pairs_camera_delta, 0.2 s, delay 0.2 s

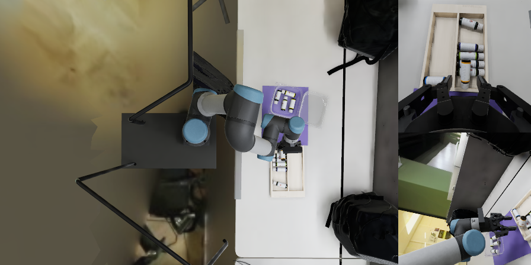R 456 95 1888, 2 47 89, -100 4 0, 50. Camera 1980, -1 -3 -100

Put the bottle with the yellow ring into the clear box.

position x=-2 y=+0 z=+2 rotation rx=-1.0 ry=+0.4 rz=+2.7 grip=-1
